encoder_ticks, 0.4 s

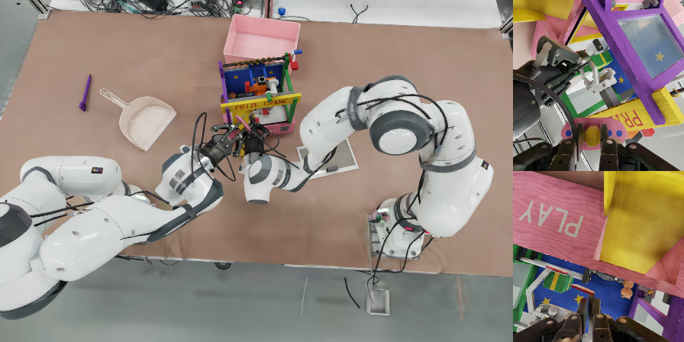R joints 50 42 33 -115 -112 90 -51, 327 51 129, 97 12 -20, -18 93 -33, 7. L joints 1 -48 -88 -157 128 151 17, 240 88 235, 80 -58 -18, 58 66 48, 18. Camera -207 10 1090, 32 1 -95, 5 -100 1
2621,2529,2425,737,773,3071,1468,7,2061,1507,1045,257,3503,3769,2245,18

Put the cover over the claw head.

2608,2533,2419,746,765,3101,1454,0,2064,1496,1039,259,3502,3770,2238,0
